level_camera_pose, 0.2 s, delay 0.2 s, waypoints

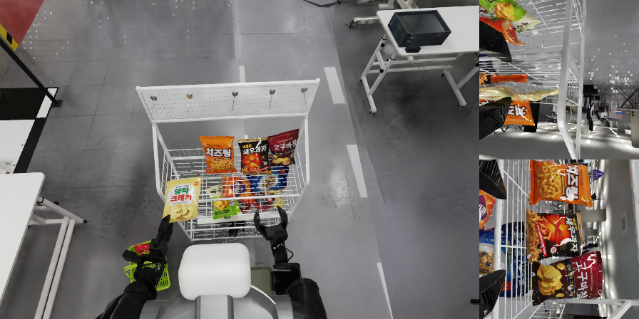R 139 1207 415, -18 8 98, 98 6 18, 94. L -304 1179 333, 16 27 95, -1 -96 28, 52. Camera 1269, 1 88 48, 100 -1 0
R535802354482508598598506518094 L424795333516527595499404528052

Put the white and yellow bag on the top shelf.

L423797349513531594497405532013
